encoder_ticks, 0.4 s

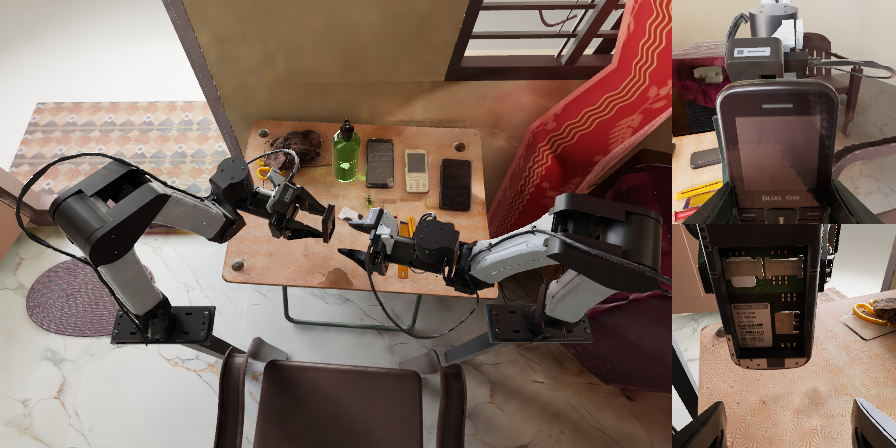R joints 69 99 27 59 -1 1, 152 0 120, 33 92 -22, 94 -35 -2, 60. L joints -40 103 32 70 70 1, 165 54 170, -34 -94 -1, -94 34 1, 45. Camera -151 22 843, 42 1 -91, 0 -100 -1
2830,3170,2351,2723,2032,2056,60,1592,3223,2415,2840,2841,2055,45

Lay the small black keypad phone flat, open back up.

2847,3202,2380,2859,2056,2068,61,1592,3223,2415,2840,2841,2055,34
